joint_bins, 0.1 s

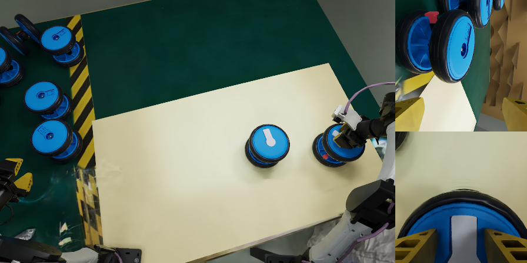R joints -25 131 128 -84 -20 -77, 435 -448 133, 18 29 -94, 80 -60 -3, 41. L joints 70 95 66 -40 63 -24, 254 574 175, 89 -16 -43, 43 -6 90, 68. Camera 109 26 956, 35 2 -93, 5 -100 0

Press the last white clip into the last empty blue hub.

126 125 127 128 128 136 114 128 128 128 128 128 128 187
